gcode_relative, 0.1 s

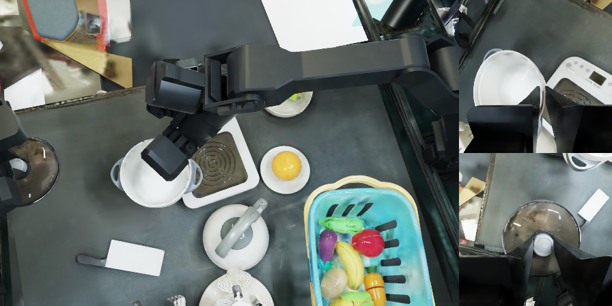R -139 -299 188, -4 22 -98, 97 22 1, 23. L -122 -53 136, -5 -49 -87, -62 69 -36, 4. Camera 119 -29 781, -30 9 -95, 27 96 1

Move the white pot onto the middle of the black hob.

T1 G91 G1 X0.0 Y0.0 Z0.0 A0.0 B0.0 C0.0 S16.8
T2 G91 G1 X-1.5 Y4.9 Z0.0 A0.1 B-0.1 C1.2 S0.0
